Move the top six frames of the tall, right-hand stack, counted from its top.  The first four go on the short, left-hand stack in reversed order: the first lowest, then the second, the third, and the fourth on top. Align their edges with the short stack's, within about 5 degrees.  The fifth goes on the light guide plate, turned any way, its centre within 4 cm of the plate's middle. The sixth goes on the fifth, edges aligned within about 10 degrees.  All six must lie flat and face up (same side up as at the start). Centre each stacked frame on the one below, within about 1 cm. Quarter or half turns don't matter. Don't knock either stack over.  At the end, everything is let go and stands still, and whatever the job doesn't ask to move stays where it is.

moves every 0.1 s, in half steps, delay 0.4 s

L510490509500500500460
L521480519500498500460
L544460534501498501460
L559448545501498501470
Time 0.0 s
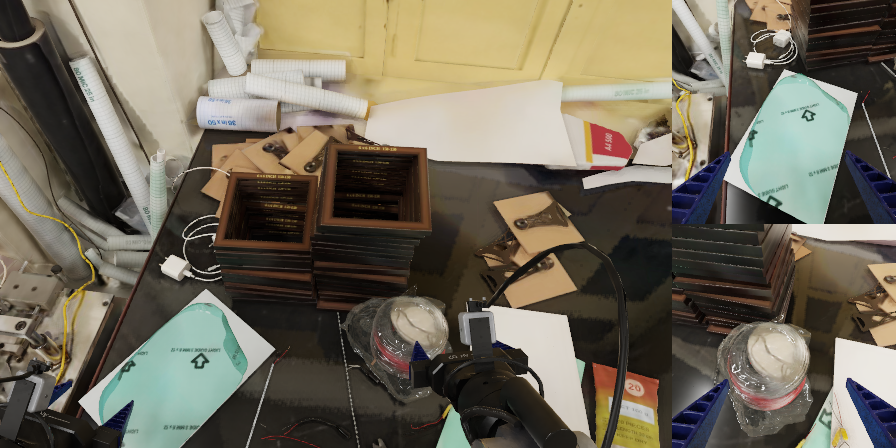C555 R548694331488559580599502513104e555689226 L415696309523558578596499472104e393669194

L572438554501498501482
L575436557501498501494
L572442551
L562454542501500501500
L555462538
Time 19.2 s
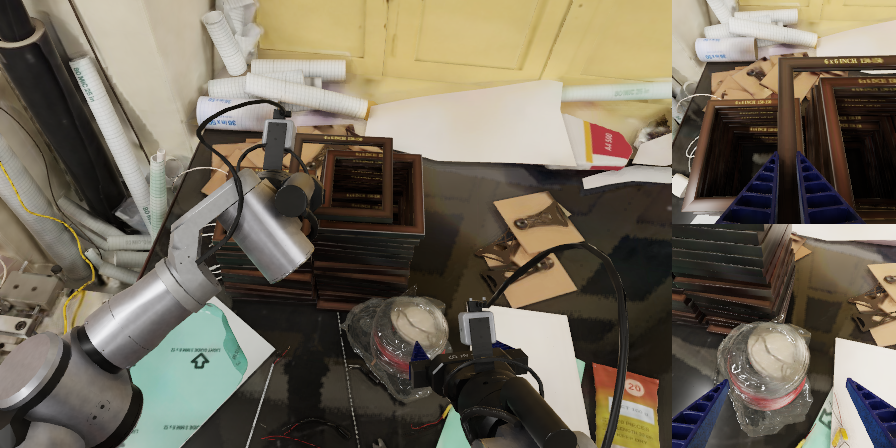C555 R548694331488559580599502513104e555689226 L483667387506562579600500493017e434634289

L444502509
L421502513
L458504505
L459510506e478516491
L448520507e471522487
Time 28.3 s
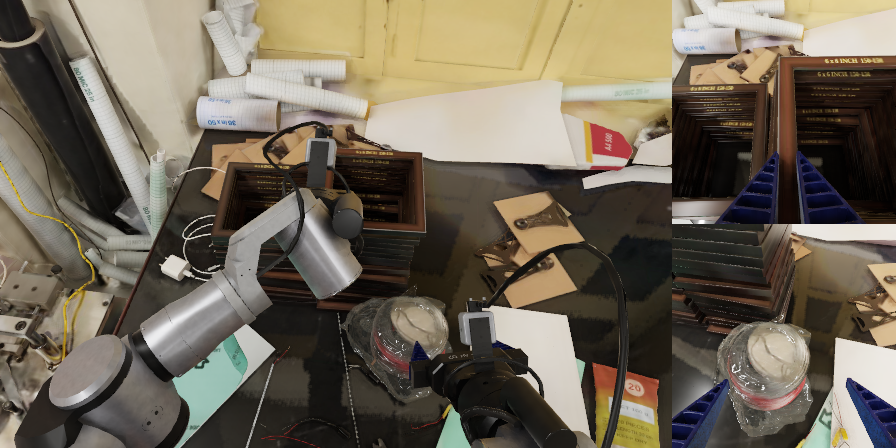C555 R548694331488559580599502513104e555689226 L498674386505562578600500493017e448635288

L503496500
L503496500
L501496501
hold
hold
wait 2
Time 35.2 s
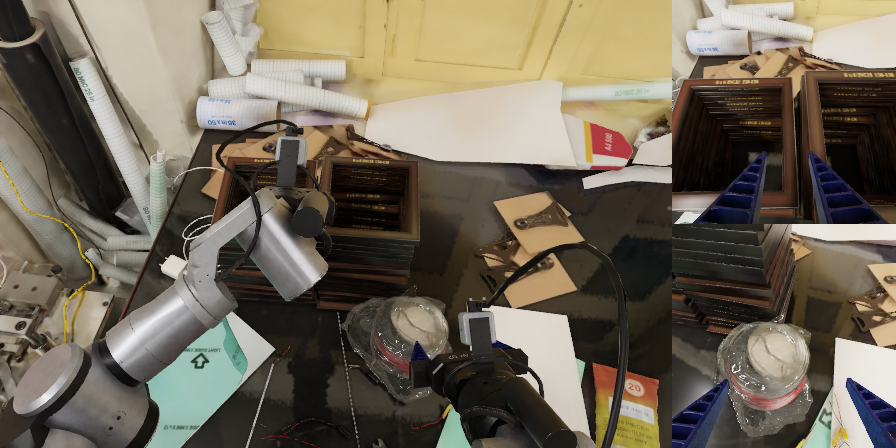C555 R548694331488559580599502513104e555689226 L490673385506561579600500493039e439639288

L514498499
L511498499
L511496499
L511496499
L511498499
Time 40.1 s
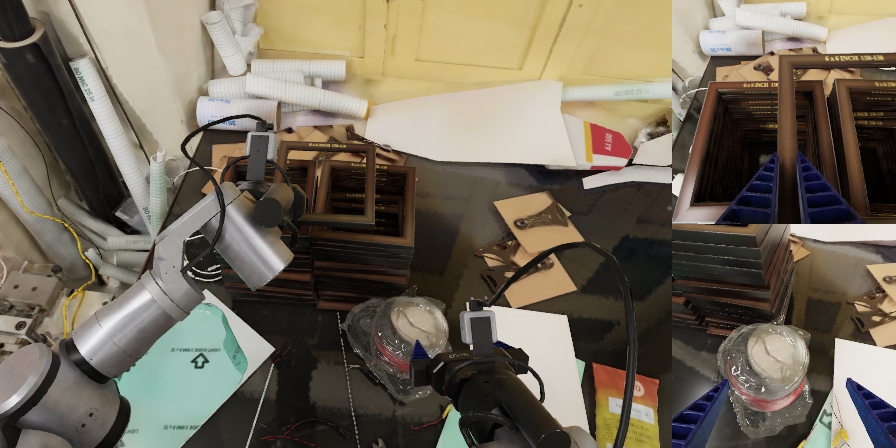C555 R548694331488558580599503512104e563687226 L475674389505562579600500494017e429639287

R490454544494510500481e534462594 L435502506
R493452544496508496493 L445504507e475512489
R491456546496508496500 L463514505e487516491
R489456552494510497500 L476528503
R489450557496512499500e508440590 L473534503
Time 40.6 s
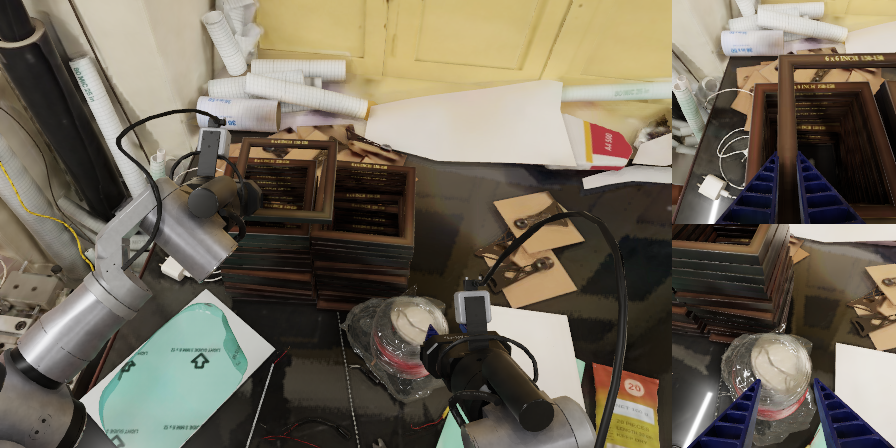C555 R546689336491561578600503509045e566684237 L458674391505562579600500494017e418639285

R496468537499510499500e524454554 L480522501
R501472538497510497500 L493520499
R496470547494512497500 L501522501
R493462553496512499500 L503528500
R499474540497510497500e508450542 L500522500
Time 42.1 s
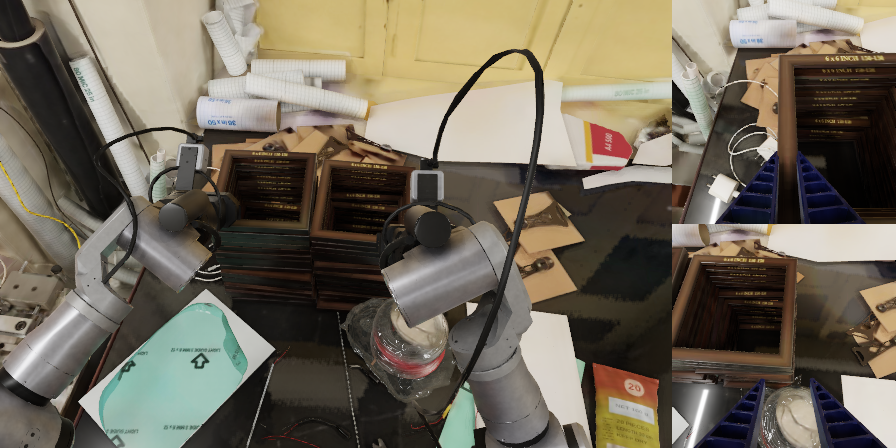C555 R533669362502571570600501496041e559657276 L450683392505561579600500494017e413645282

R518492513501510499500 L500506500
R519494509501508501500e524480506 L500504500500498500523
R523496507501508501500e528484501 L500502500500498500523
R529496507503508497500 L501502499500500500517
R524496506503508500500
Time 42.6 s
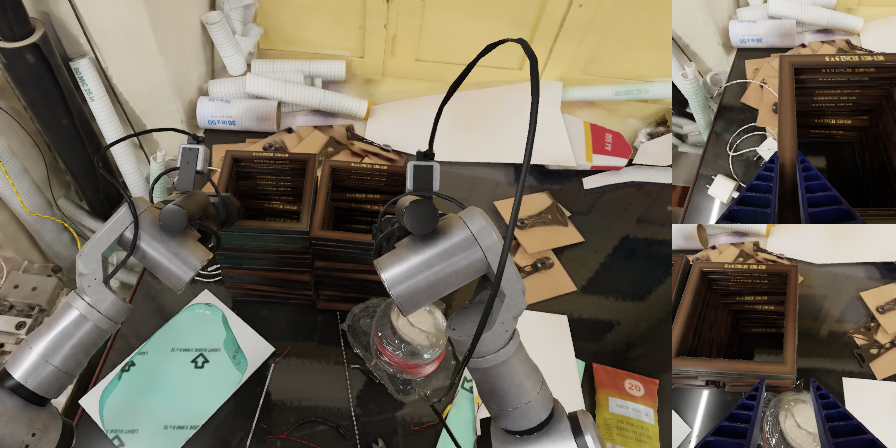C555 R533668364504571570600499495041e560654278 L450684392505561579600500494017e414645282

R524496506503508500500
R526496507503508500500
R514498505
R509500502
R504500501
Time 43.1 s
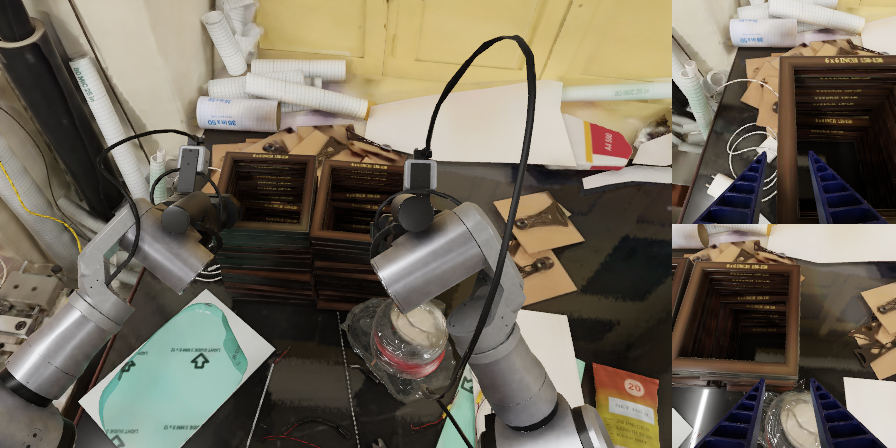C555 R533667365504572570600500494041e561652279 L450684392505561579600500495039e414645282

hold
hold
hold
R501510517
R500520533500502500500
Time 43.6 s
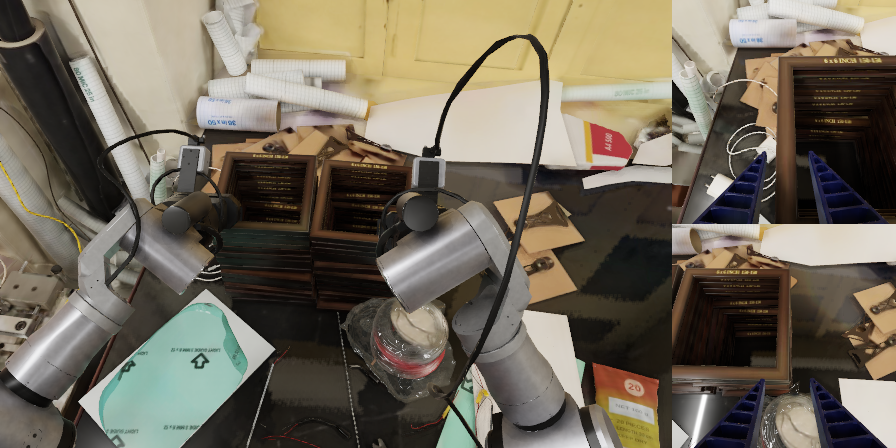C555 R535667365506571570600500492041e562651279 L450684392505561579600500494039e414645282

R501530547
R499534558500504500500
R502530545
R500532543
R500534554499502499500
R501546538
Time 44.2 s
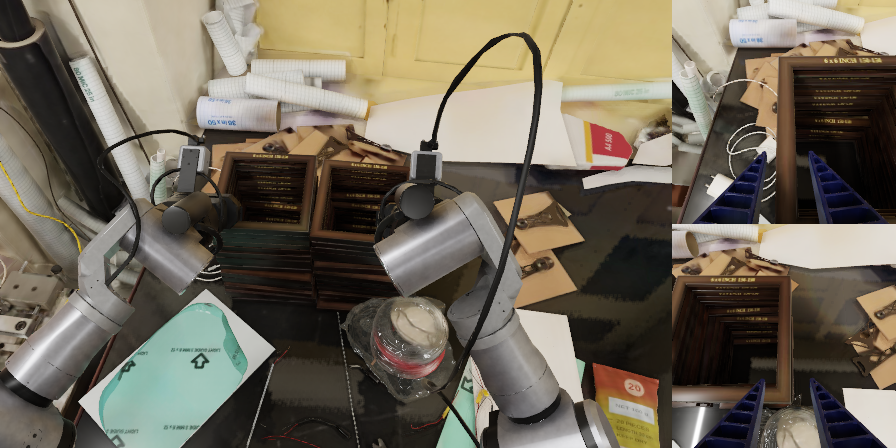C555 R535671373507570571600500490041e560650280 L450684392505561579600500494039e414645282

R501548520
R500546508
R500538503
R500526500
R499518499
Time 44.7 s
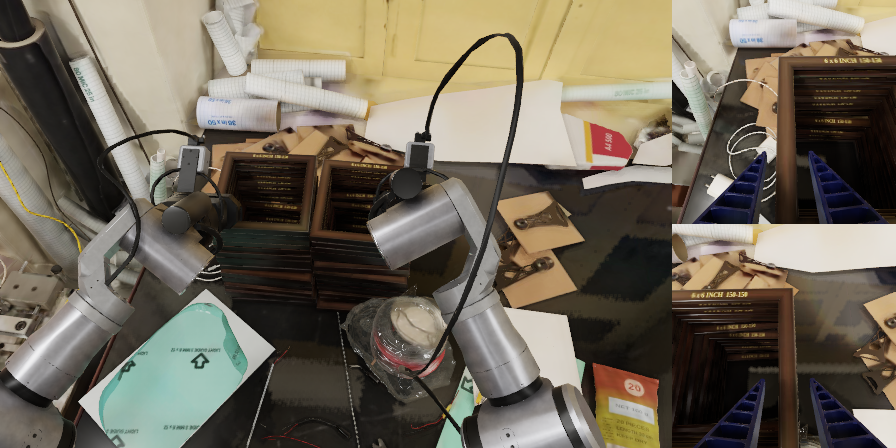C555 R535680385508571570599500488041e555647282 L450684392505561579600500494039e414645282

R497508500500500500466
R499506499500500500466
R499502499500500500480
R499502499500500500491
R499502499500500500491
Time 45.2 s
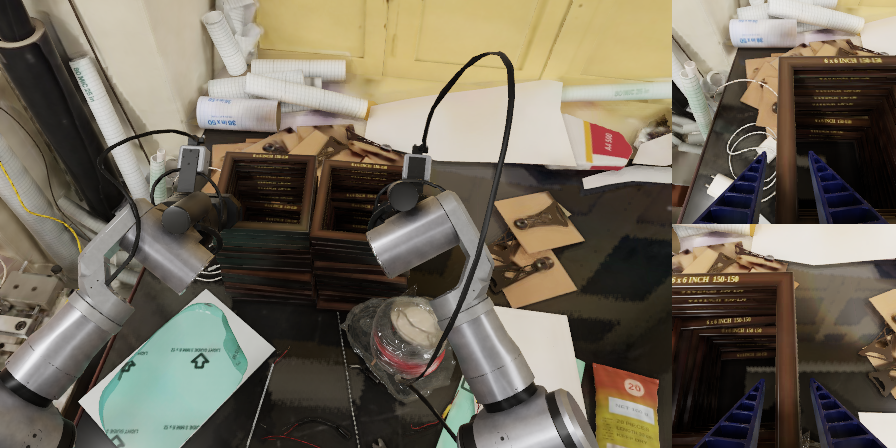C555 R536687386509571570599500488035e554650281 L450684392505561579600500494039e414645282

R499502499500500500491
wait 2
R507502498
R515502498
R530500497
R542500495
R542500495
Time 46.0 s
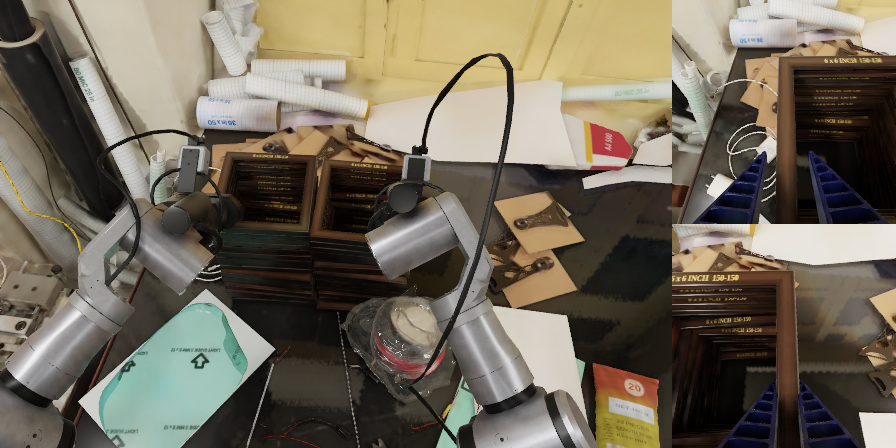C555 R536687385509571570599500488017e555650281 L450684392505561579600500494039e414645282

R538500496
R528500498 L499484499
R521500497 L500468497
R511500499500500500524 L521446497
R508498500500500500524 L541436494
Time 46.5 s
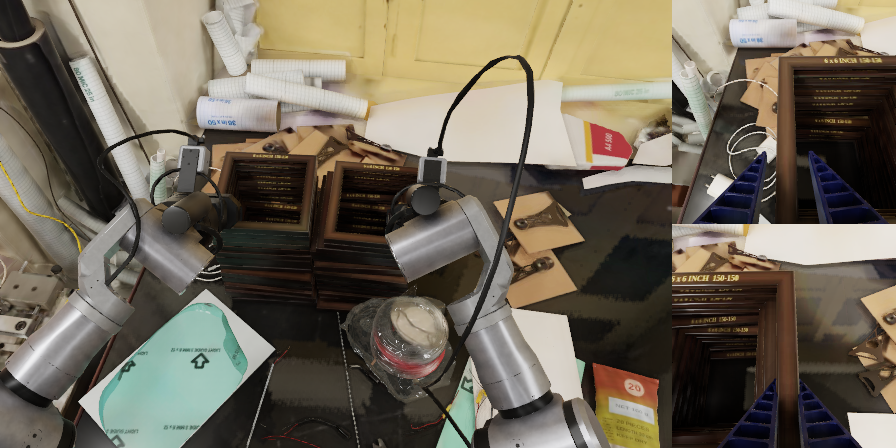C555 R542687385508571570599500489017e559651280 L450684392505561579600500494039e414645282

R504498501500502500517 L537452495
R504496501 L549480496501504499493
R503496500 L565496494500504500493
R501496501 L575498492500504500495
R501486501 L569498492
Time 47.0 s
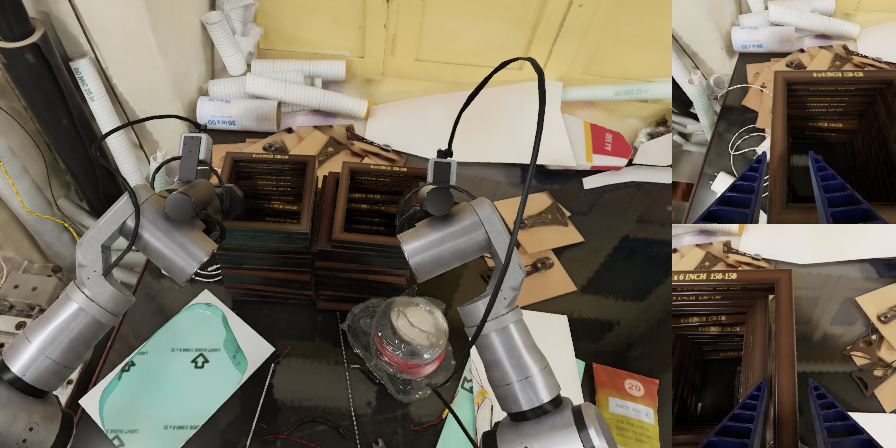C555 R545688384508571570599500488039e561652279 L453676390504562579600500495039e415642284

R500476500 L572500492
R500470500 L570500493500504500500
R503458494 L568500493
R508448491 L569500492
R508444491 L572498492
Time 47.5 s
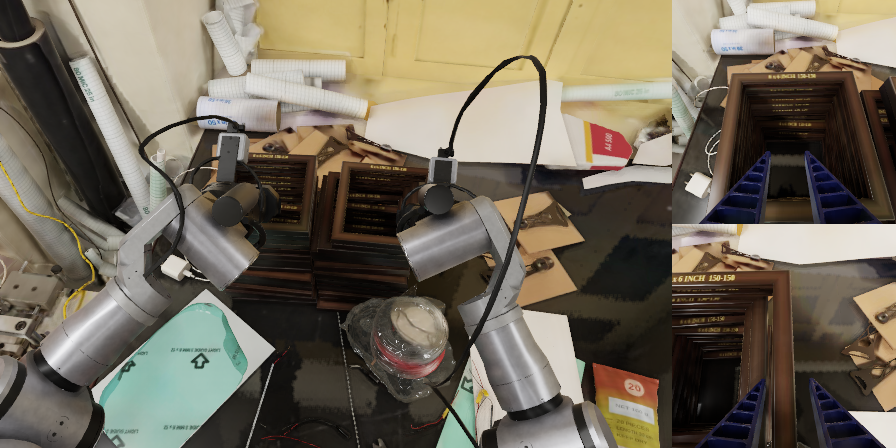C555 R546686384509571570599500487040e561651279 L471675388506561579600500493033e425641286

R520456475 L569498492500504500500
R532466461 L565500494e552500499
R536476463 L559500494e551500497
R523484475 L542500495
R517488481 L531496498
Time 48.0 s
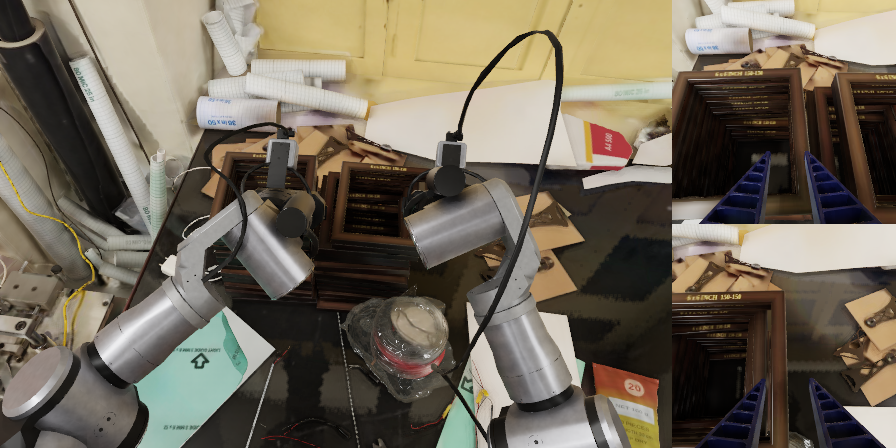C555 R547676381509571570599500488040e563648280 L487675386507562578600500491033e436641287

R513492482 L531498498
R513492485 L531498498
R511494488e524492494 L523498499501502501500
R511494491e524490494 L518498498
R508496494 L517496499e506484503
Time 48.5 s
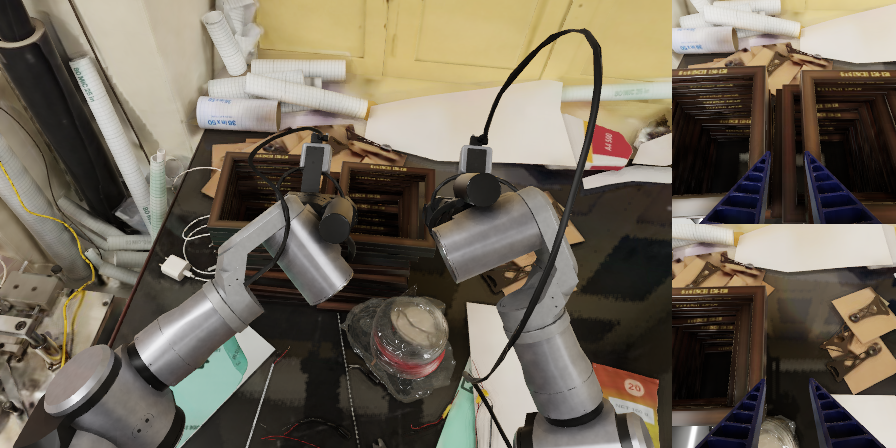C555 R553671374509571570599500488040e570650277 L498676384508562578600500490033e446640287

R504498493 L514496499e504482504
R504498493 L509494502
R505496494 L510498501
R505496494 L514498499
R505498494e517490496 L514496499
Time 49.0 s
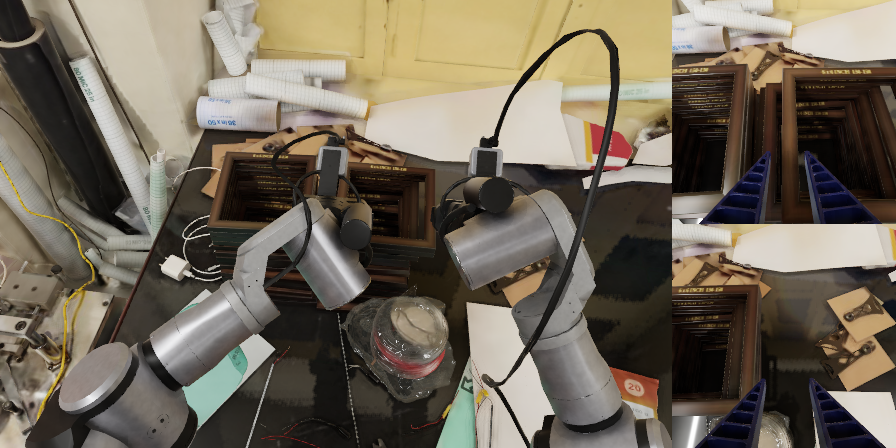C555 R555669372509571570599500488040e574649276 L503676383508562578599500489033e450638287

R503500497e515490498 L507496501
L504496501
hold
hold
L503496500
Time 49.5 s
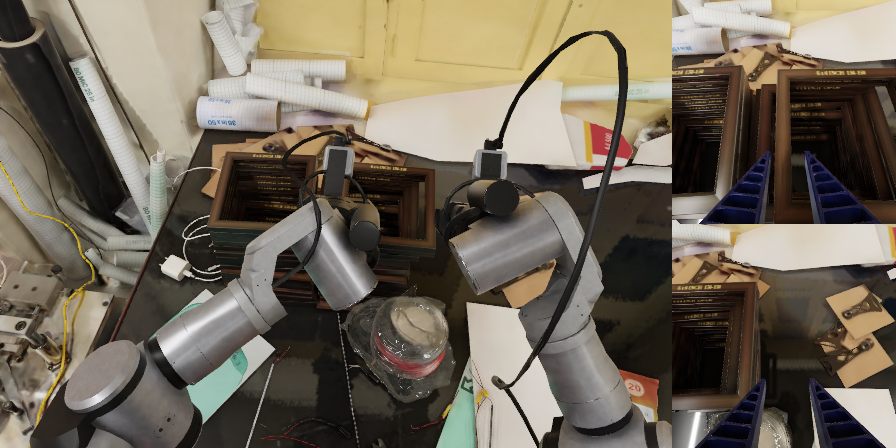C555 R557669370509571570599500487040e576648275 L505676383508562578599500489033e451637287

L503496500
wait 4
L497512506
L496524510
L491534510
L491538508
L493534505
L496530504
L496522502
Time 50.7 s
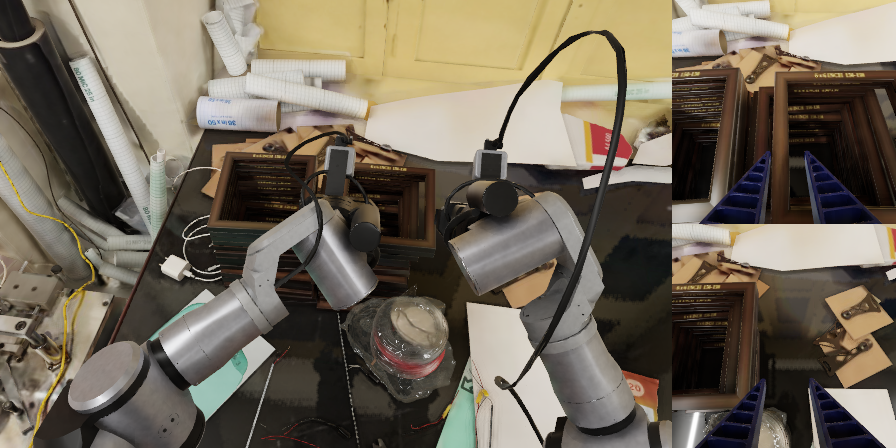C555 R557669370509571570599500488040e576648275 L506678385509561579599500489033e452637287

L494516500e492494503
L497510500499500499475e492492503
L493498505501502501475
L496500502500500500487
L497502500500500500491
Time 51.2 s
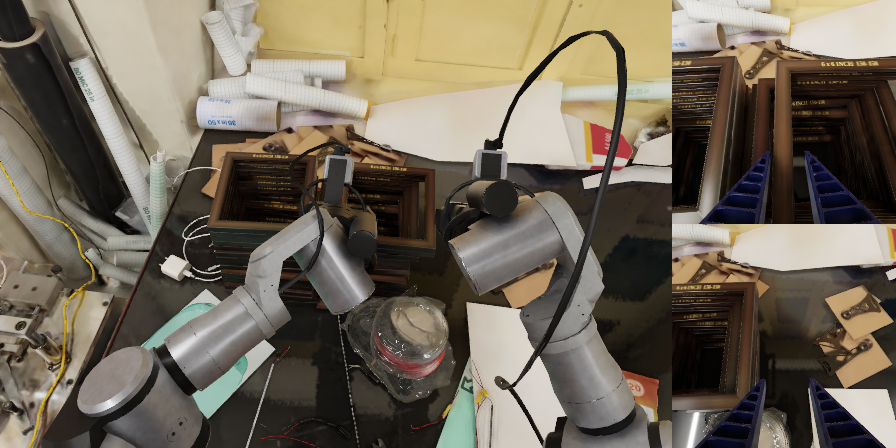C555 R557669370509571570599500488040e576648275 L505684386509561578599500489033e453639286

L499504499500500500491
L497504500500500500490
L499488501
L499472501
L499452501
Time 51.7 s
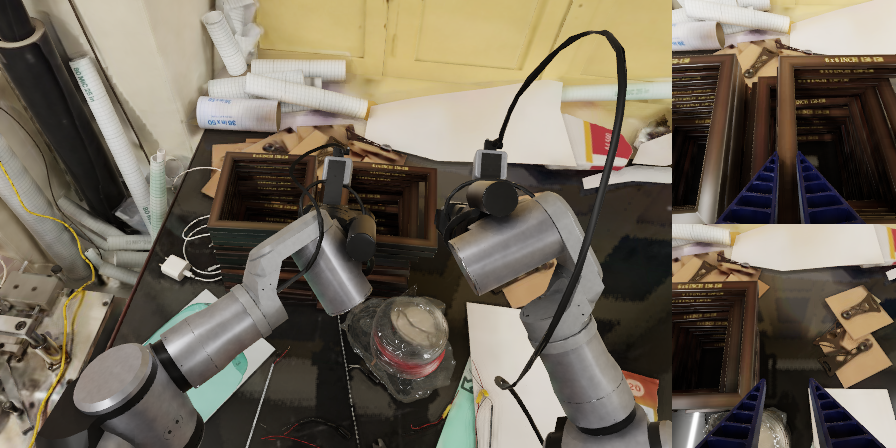C555 R557669370509571570599500488040e576648275 L505685386509561579599500488017e452638286

L503442500
L504462501
L504484501
hold
hold
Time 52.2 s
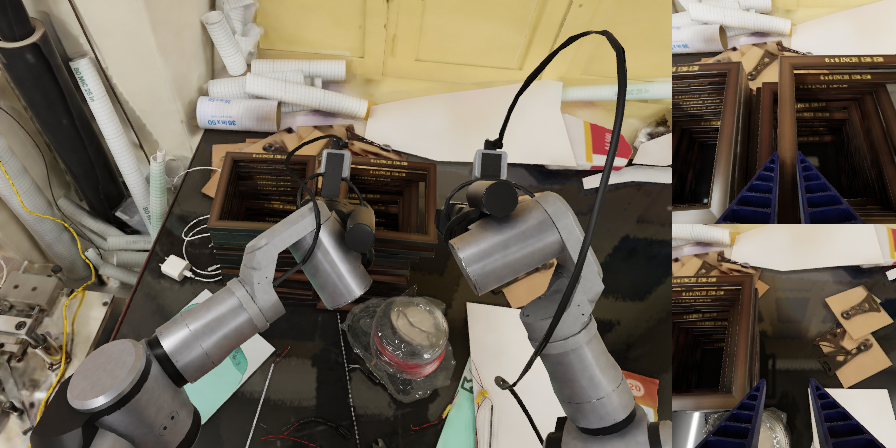C555 R557669370509571570599500488040e576648275 L504679386509562578599500489017e451636287

L484498491
L467498483
L446502476
L442500469
L446500470
L450500469499504499490
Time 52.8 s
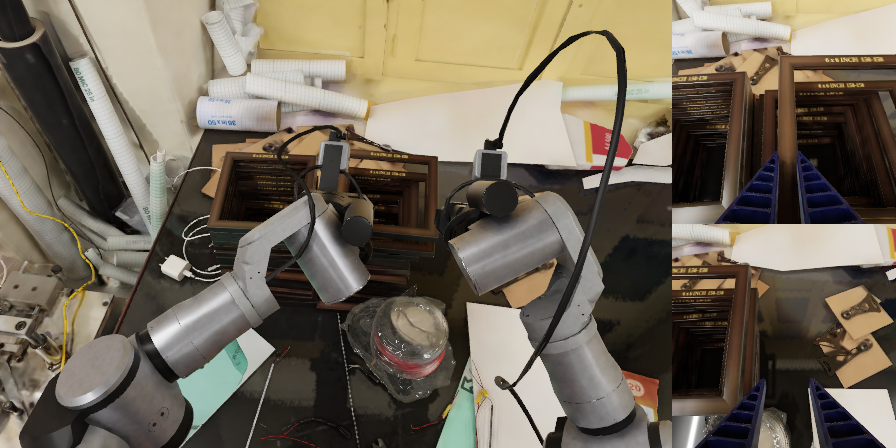C555 R557669370509571570599500488040e576648275 L502676385509561579599500489017e448635288

L443502468499506499490
L435500468500506500490
L462502477
L462500477500506500490
L449500470500508500490
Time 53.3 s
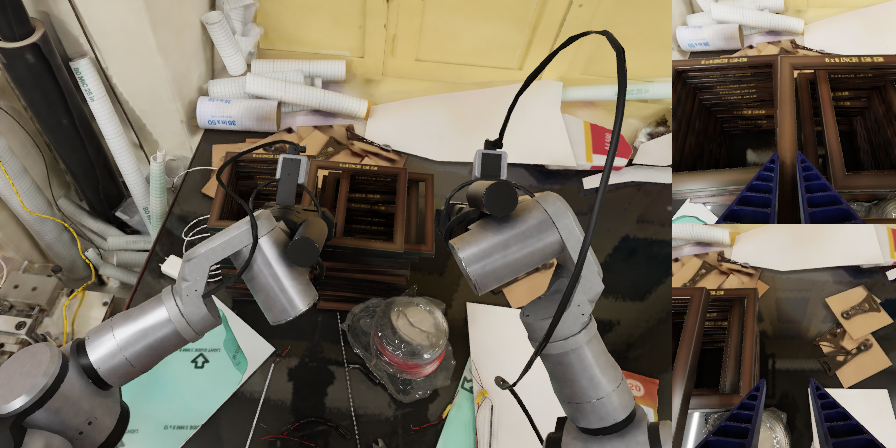C555 R557669370509571570599500488040e576648275 L487676378510561578599500488017e429639287

L432500468500506500490
L463500478
L462500479501504499490e458512475
L450500472501508499490e441510464
L433502467500506500490
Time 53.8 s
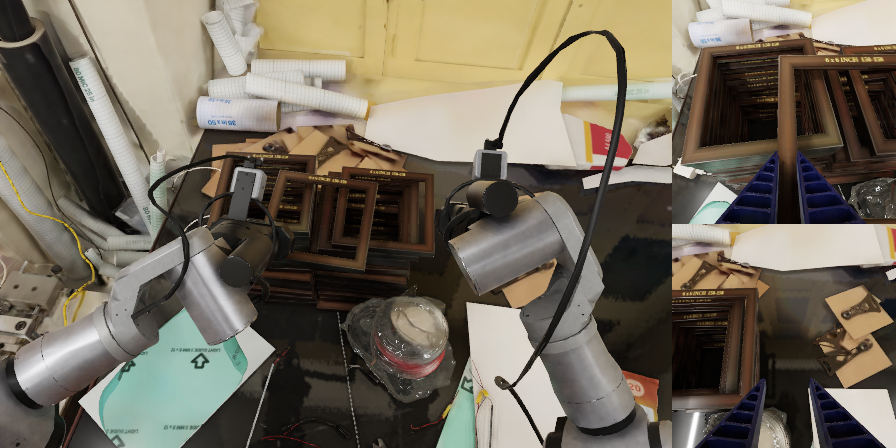C555 R557669370509571570599500488040e576648275 L473676371513562578599500483017e412641282

L461498478
L461500478500506500490
L449500470500508500490
L432500468500506500490
L462500479
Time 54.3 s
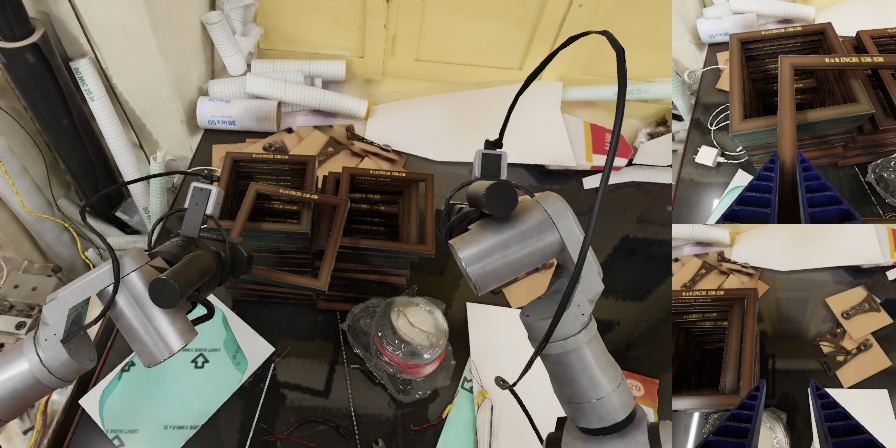C555 R557669370509571570599500488040e576648275 L460676365517561577598500478017e397641274

L459500480500504500490
L449500470500506500490
L432500468501504501490e451480438
L459502480e472492459
L461506478500504500490
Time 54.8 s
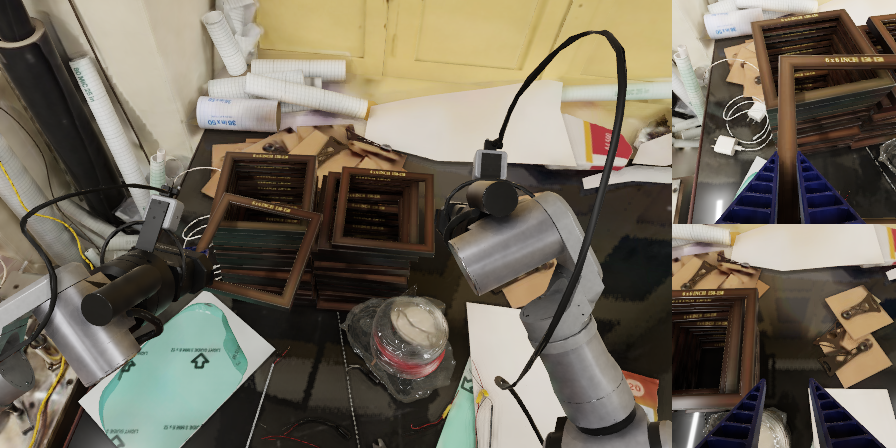C555 R557669370509571570599500488040e576648275 L448676359521562576596500473017e385638264

L449508470500508500490
L432512466499506501490
L458510478
L462520479500504500490
L457532473501506499490
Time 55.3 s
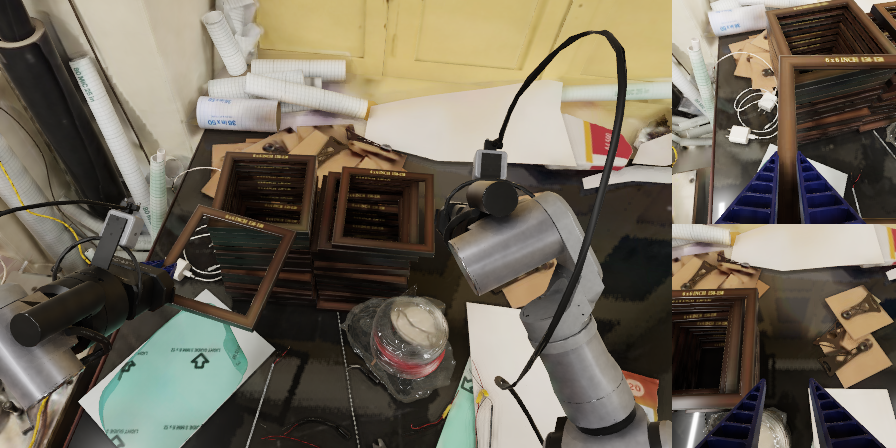C555 R557669370509571570599500488040e576648275 L436676353525561575595500468017e376632252

L441544466499504501490
L462528479
L471536485497504500490
L473550482500506500490
L460570475497504500490e495516479
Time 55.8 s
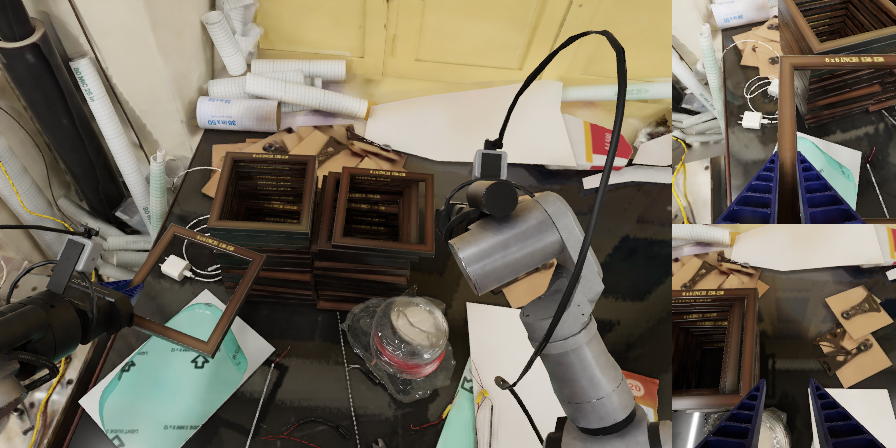C555 R557669370509571570599500488040e576648275 L424681346529561574593500463018e370623241

L475546483e496514486
L481544488500502500490
L487556488501506501490
L480578480497504500490
L487548488
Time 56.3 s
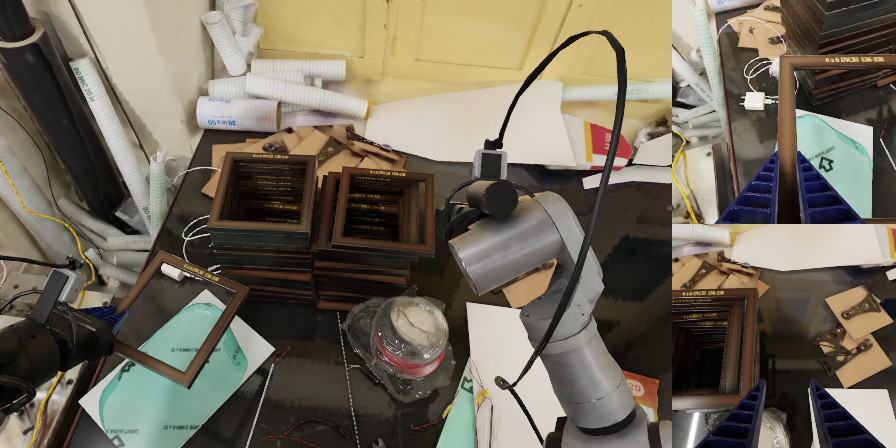C555 R557669370509571570599500488040e576648275 L416692341532562572591500459018e369622236

L488546489499502499490
L488558489
L482574484
L491544492
L490544493
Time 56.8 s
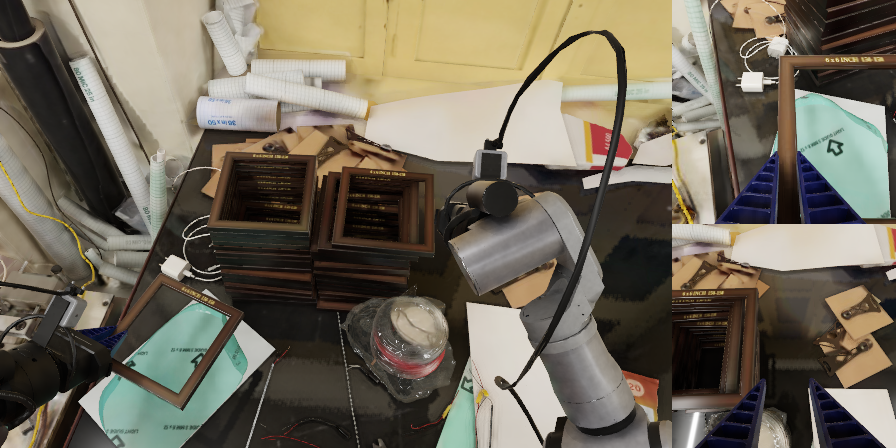C555 R557669370509571570599500488040e576648275 L413705338535561571590500455018e369627235

L488556492
L486566485
L491556492e514576472
L494546497e518588459
L487542494e518570468
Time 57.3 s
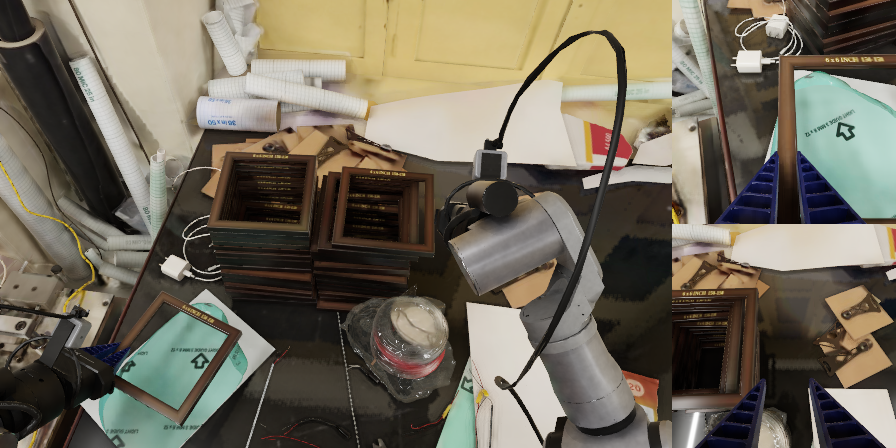C555 R557669370509571570599500488040e576648275 L410719335535561571589500455018e370634235

L486528498
L496520502
L497520500
L497520497
L497516497
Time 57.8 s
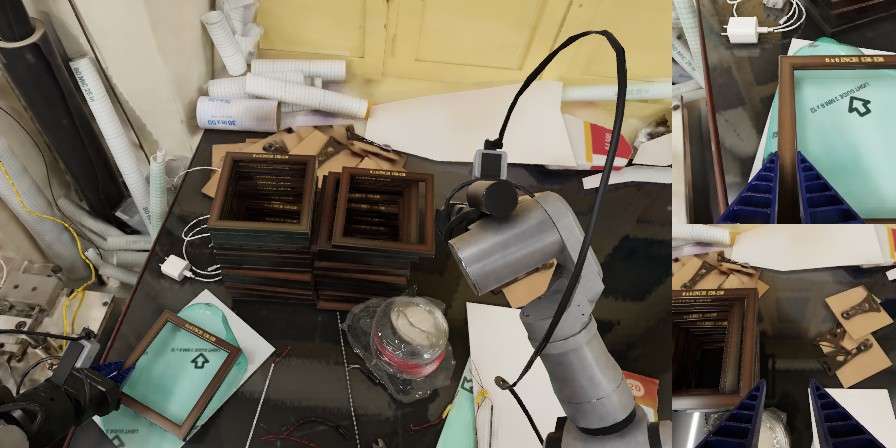C555 R557669370509571570599500488040e576648275 L408732333536562570589500455018e373648232

L499514499
L499512499
L499510499
L499510499e511522491
L499512499e512524489
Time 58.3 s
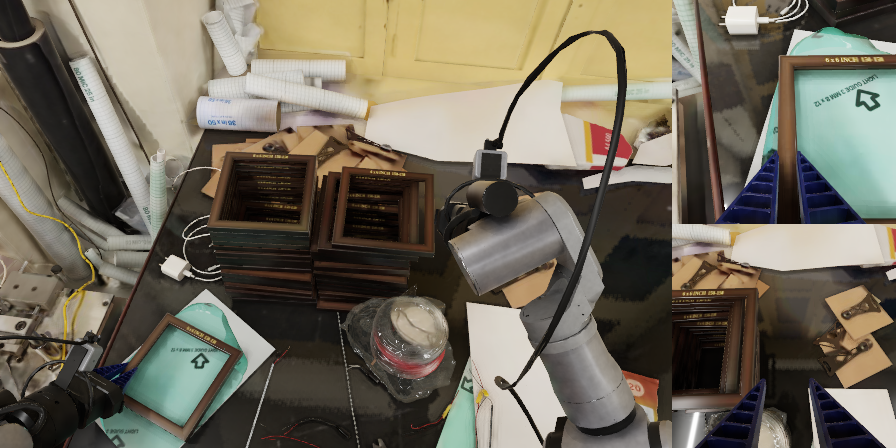C555 R557669370509571570599500488040e576648275 L408737333536561570589500455018e376654231

L499508499
L497504497500500500523
L497504497500502500523
L497504497500500500517
hold
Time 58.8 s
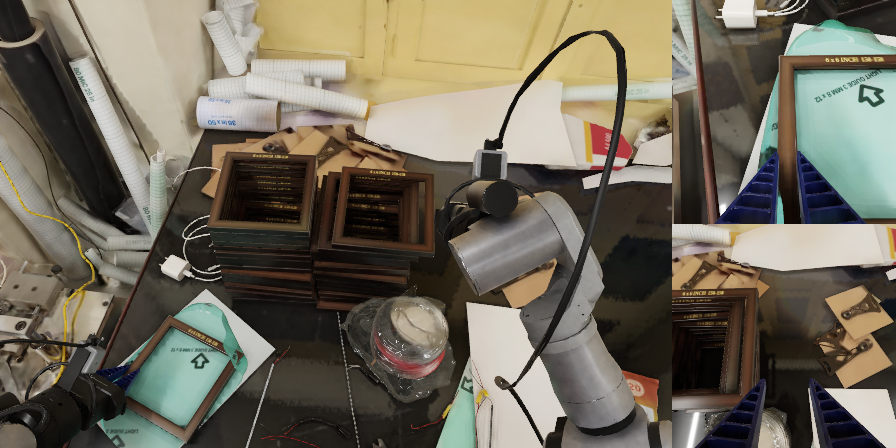C555 R557669370509571570599500488040e576648275 L408739334536561570589500455018e378657230

hold
hold
hold
hold
hold
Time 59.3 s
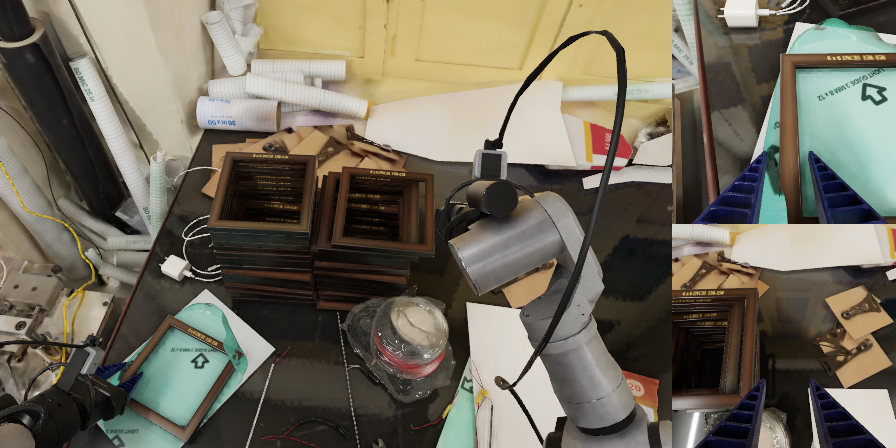C555 R557669370509571570599500488040e576648275 L408739333536561571589500455039e378658229

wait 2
L501480501
L501462501
L512436511
L528420517
L546414530501500501492
L537446525501500501492
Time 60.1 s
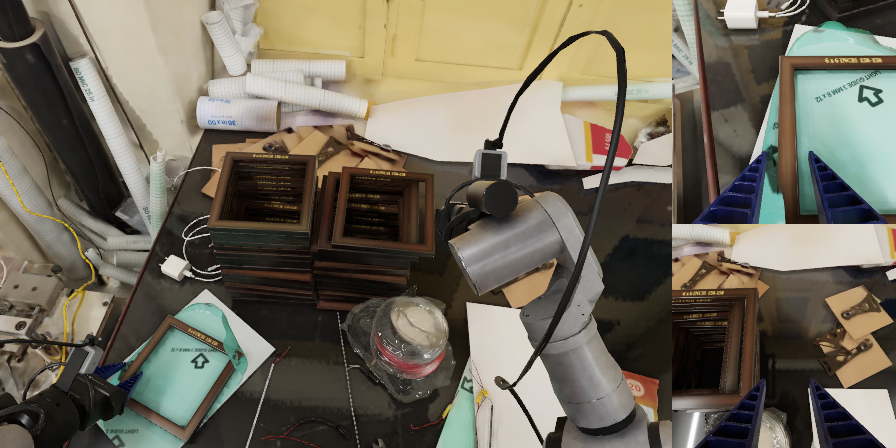C555 R557669370509571570599500488040e576648275 L408737333536561571589500455039e377656229

L543438533503496500500
L552420544501492499500
L561406549503492497500
L559404551504492498500
L562404550503494500500
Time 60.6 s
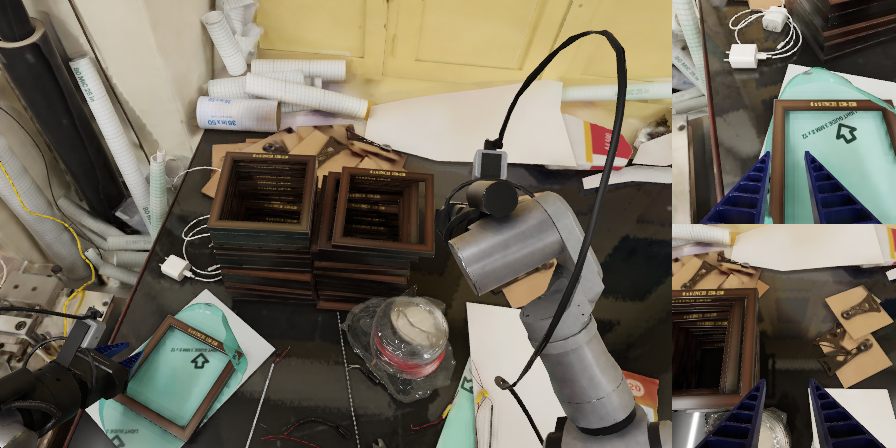C555 R557669370509571570599500488040e576648275 L414721338534562571590500457032e373645234

L569410551503494500500
L574414553504492501500e542522573
L582426549503492500500e553524579
L588430549503492497500
L577448542501494499500
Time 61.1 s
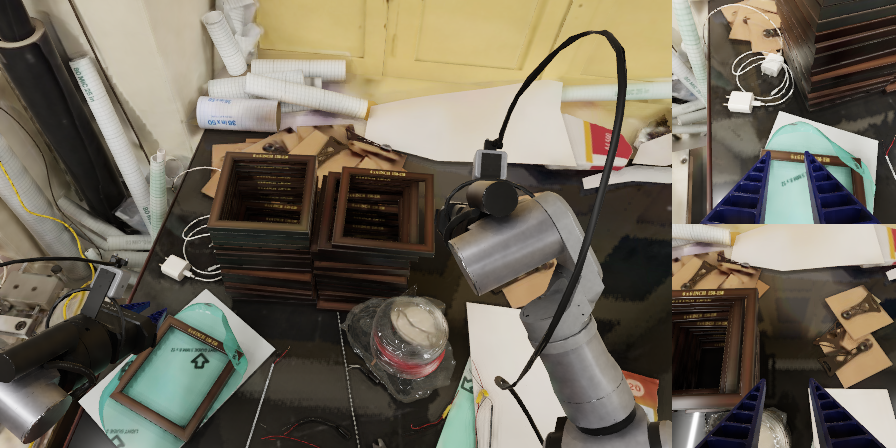C555 R557669370509571570599500488040e576648275 L429697350527562573594500465032e379650244

L567462536501496501500
L560470532501494501500
L539480522
L541484520501496499500
L551484527
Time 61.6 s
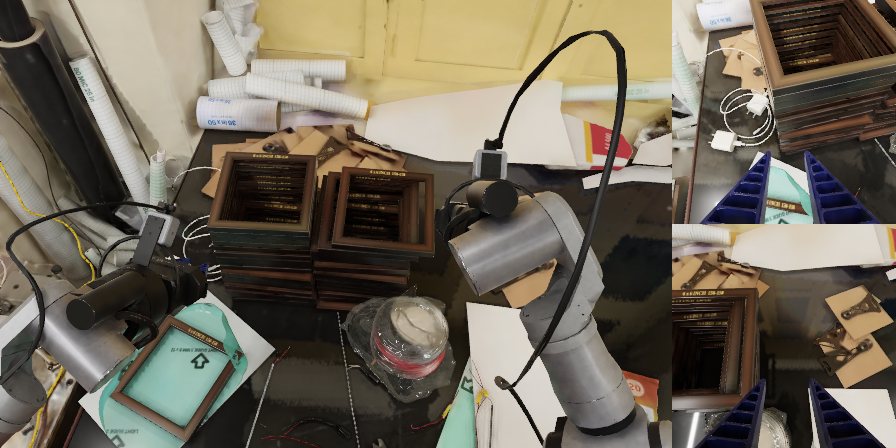C555 R557669370509571570599500488040e576648275 L449683361522562575596500472032e391654262

L568478529500496500500
L538486521
L541490520500496500500
L551492527500494500500
L571486529500494500500
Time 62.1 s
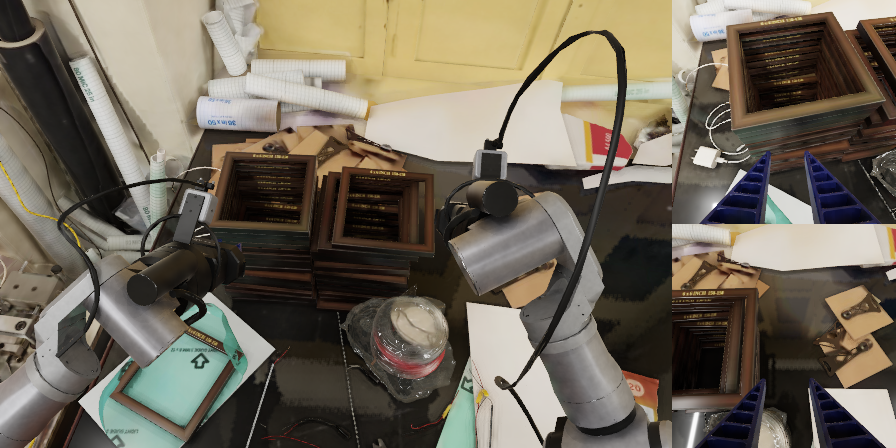C555 R557669370509571570599500488040e576648275 L460679366520561576597500475032e402654271

L539490519
L541494518501496501500e549498517
L551498524501494501500e565496518
L574494526501496499500
L539494519
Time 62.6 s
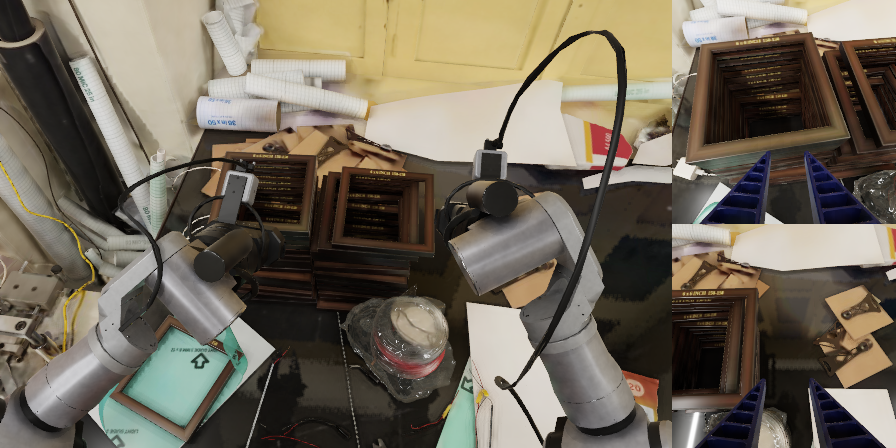C555 R557669370509571570599500488040e576648275 L474677372517562577598499479032e416652280

L542496516500496500500
L552498523500492500500
L565496523
L539498519500496500500
L529498515
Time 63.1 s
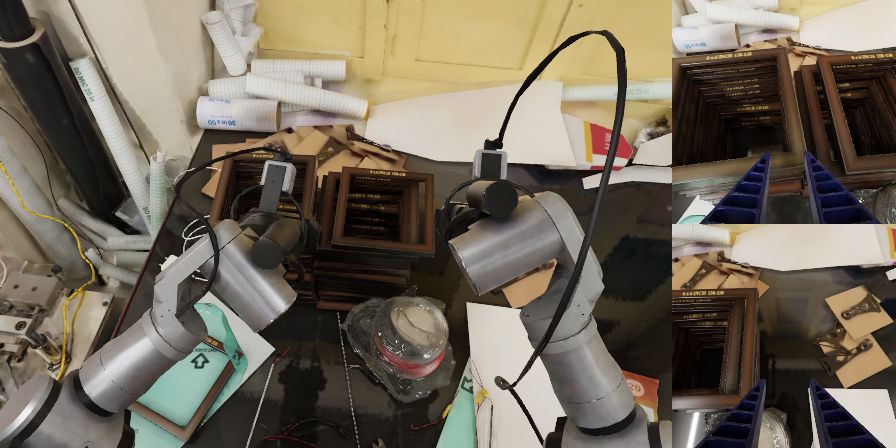C555 R557669370509571570599500488040e576648275 L486676376514561578599500483032e429650283

L531498514501496501500
L529498513
L522498509
L515498508e516474506
L515498508500498500500e513474506
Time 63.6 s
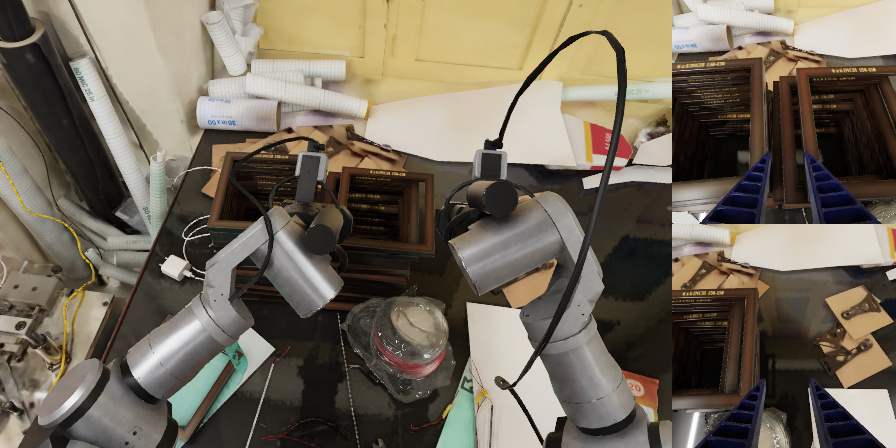C555 R557669370509571570599500488040e576648275 L497676381511562578599499487032e442646286

L508494509
L509496505
L510498504
L510498507501498501500
L510496507
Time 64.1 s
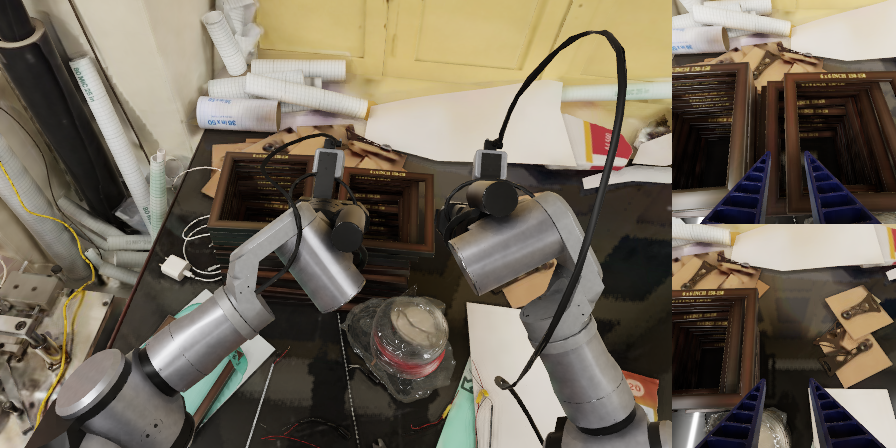C555 R557669370509571570599500488040e576648275 L502676382510562578599500488032e448641286

L507496504e504480504
L500496503e496484504
L495494506
L499496504
L500496503
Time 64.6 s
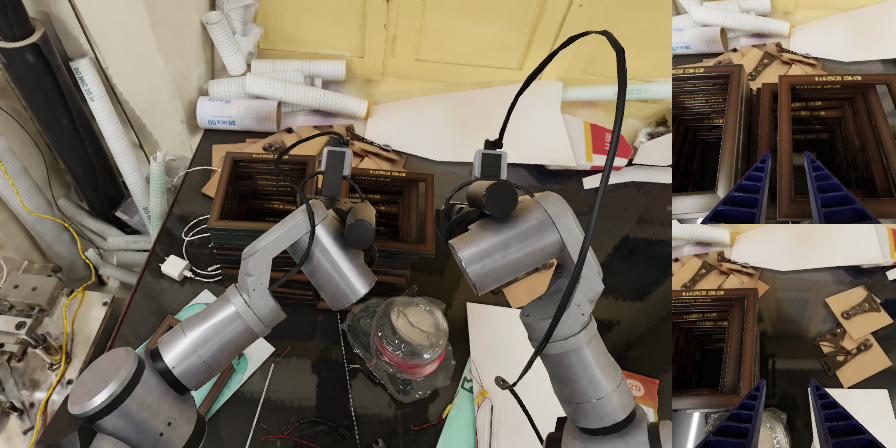C555 R557669370509571570599500488040e576648275 L505677383509562578599500489032e451639286

L501496501
hold
hold
hold
hold
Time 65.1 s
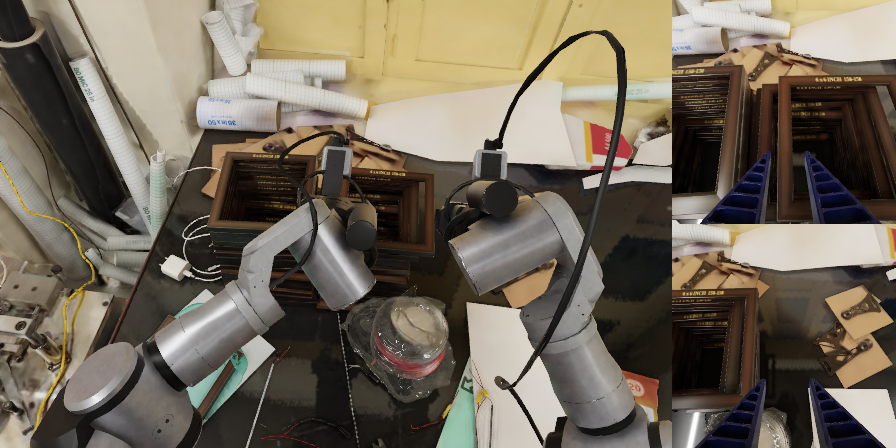C555 R557669370509571570599500488040e576648275 L505676383509562578599500489032e451638287

hold
L499516507
L499530513
L496544510
L496550507
L495546503
L496538502
L496528502
L496520499e496494502
L496512499499500499475e493492505
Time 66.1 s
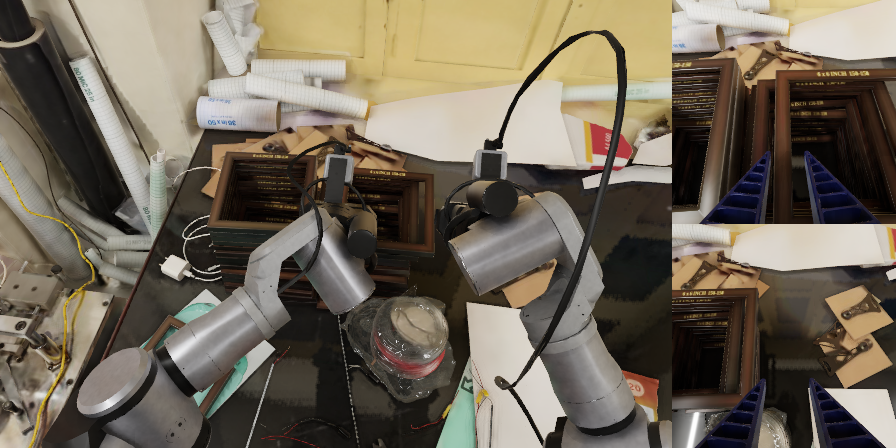C555 R557669370509571570599500488040e576648275 L506684386509561579599500489032e453640286

L495498503501500501475
L501498501500500500487
L503498500500500500491
L501500499500500500490
L500500500500500500490
